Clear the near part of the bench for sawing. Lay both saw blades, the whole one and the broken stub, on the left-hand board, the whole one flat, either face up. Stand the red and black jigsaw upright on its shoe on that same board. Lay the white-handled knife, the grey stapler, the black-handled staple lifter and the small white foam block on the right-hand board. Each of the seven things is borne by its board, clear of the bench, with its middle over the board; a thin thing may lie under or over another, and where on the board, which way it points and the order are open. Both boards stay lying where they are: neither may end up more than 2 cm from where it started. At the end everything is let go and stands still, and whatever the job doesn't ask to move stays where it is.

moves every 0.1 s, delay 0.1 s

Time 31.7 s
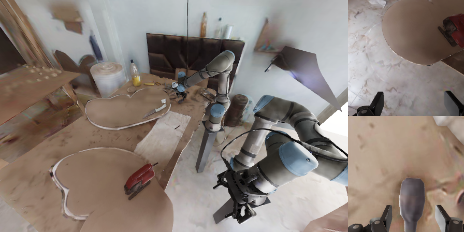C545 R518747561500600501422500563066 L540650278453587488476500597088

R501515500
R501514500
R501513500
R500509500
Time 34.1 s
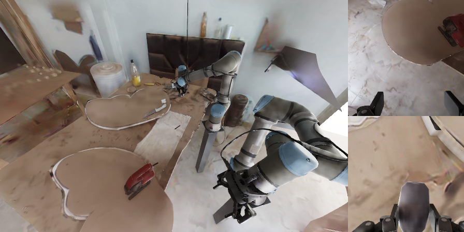C545 R518730561500600500422500562046 L540650278453587488476500597088

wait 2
R490498500500501500490
R465497501500503500490
R429497500501506499490
R396500494501509499490
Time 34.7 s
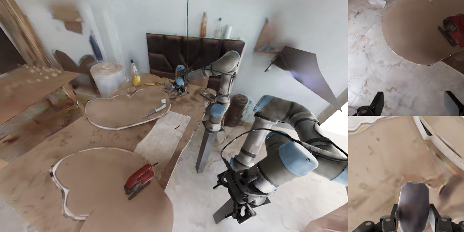C545 R511729562500600500423500564046 L540650278453587488476500597088

R375503483502511498490
R366508469501511499490
R368513458502511498490
R383517451502510499490
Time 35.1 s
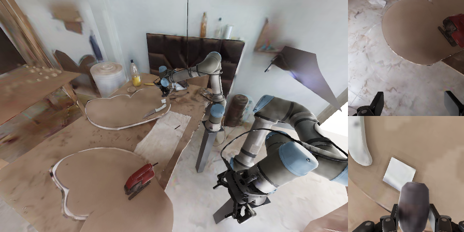C545 R467729554502600502432500573046 L540650278453587488476500597088

R408517453502508499490
R443513466501505500490
R475507484
R494503496
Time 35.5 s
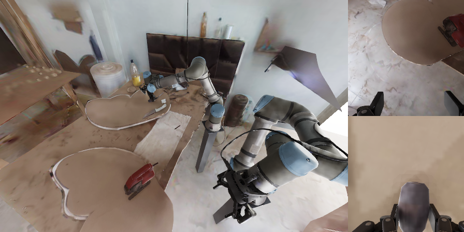C545 R437734540502600504439499579046 L540650278453587488476500597088

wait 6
R500506500
R500512500
R500514500
R501512500
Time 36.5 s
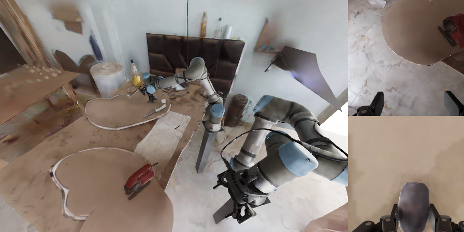C545 R436737539503600504439499579046 L540650278453587488476500597088

R501508500
R501507500
R500504500500500500520
R500502500500500499520
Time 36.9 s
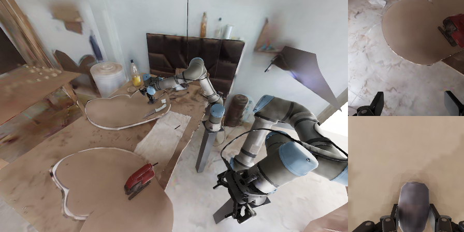C545 R436739539503600504439499579046 L540650278453587488476500597088

R500500500500500500520
R500500500500500500513
R500496500500500500513
R500490500500500500511
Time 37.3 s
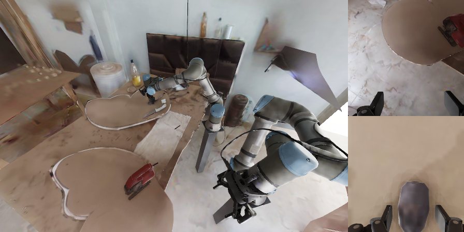C545 R436740539503600504439499579066 L540650278453587488476500597088

R500481500500500500511
R500475500
R504474501
R508477502
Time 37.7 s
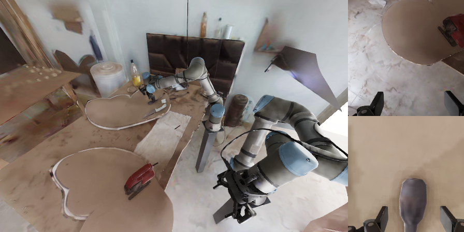C545 R436734539504600504439499579077 L540650278453587488476500597088

R507487502
R504494501
hold
hold
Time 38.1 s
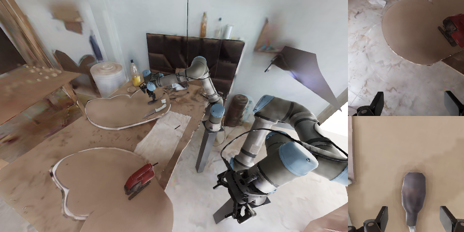C545 R438730540503600504439499579077 L540650278453587488476500597088

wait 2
R505499506500502500500
R518499522500506500500
R539500545500513501500
R564500566500520501500
R588500580500526501500
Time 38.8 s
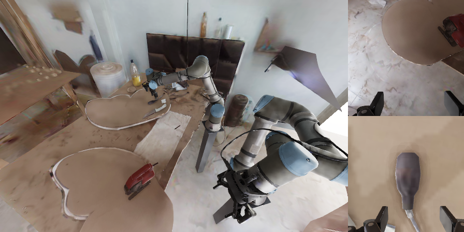C545 R444730546504600504445499583077 L540650278453587488476500597088

R610500587499531501500
R631502586499535501500
R590501554500524501500
R600502546500525501500
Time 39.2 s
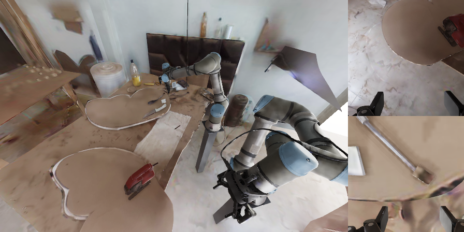C545 R480730576503600502478499598077 L540650278453587488476500597088

R619503541500530501500
R609503536500527501500
R610504523500527501500
R622506513500530501500
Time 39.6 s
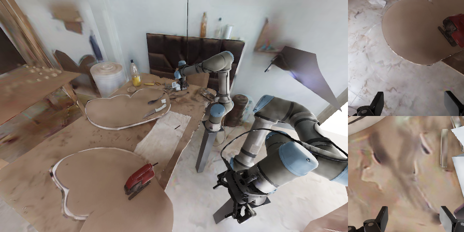C545 R523731593503600501515499599077 L540650278453587488476500597088

R612505510500528501500
R605505497501527501500
R609507486500528501500
R643510473500538501500
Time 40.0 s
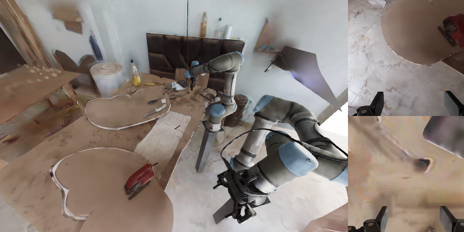C545 R562734595502600500547499588077 L540650278453587488476500597088

R623509464500535501500
R602509459500531501500
R580508460500525501500
R557506467500518501500
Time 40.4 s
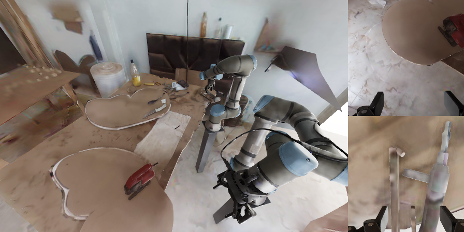C545 R606737582500600499579500561077 L540650278453587488476500597088

R534504478501511500500
R514501491500505500500
R503500498
hold
